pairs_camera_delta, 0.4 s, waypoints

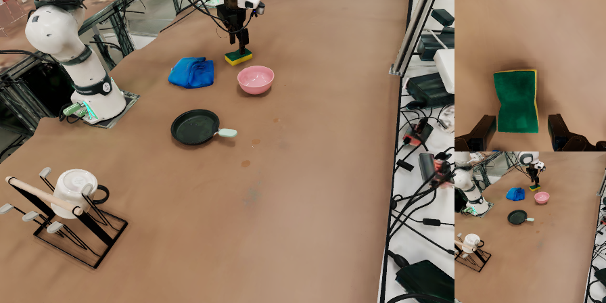R 43 -436 1141, 5 57 82, 47 71 -52, 63. Camera 641, -12 -65 -75

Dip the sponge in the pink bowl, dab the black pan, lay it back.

position x=+5 y=+13 z=+44 rotation rx=-3.3 ry=+1.2 rz=-2.1
